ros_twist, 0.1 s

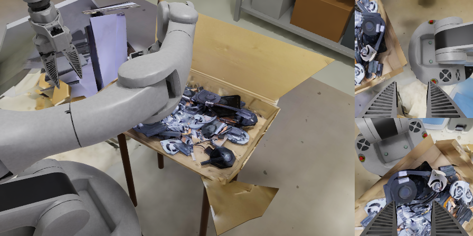R 489 -4 145, -15 10 -98, 37 93 4, 75. L 300 184 202, 0 -21 -98, -100 1 0, 63. Camera 89 -711 1124, 34 50 -79, 83 -56 0

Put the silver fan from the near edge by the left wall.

right_twist: {linear: {x: -0.041, y: -0.119, z: -0.004}, angular: {x: -0.09, y: -0.19, z: 0.87}}
right_gripper: {position: 0.077}
left_twist: {linear: {x: 0.000, y: 0.000, z: 0.000}, angular: {x: 0.00, y: 0.00, z: 0.00}}
left_gripper: {position: 0.064}
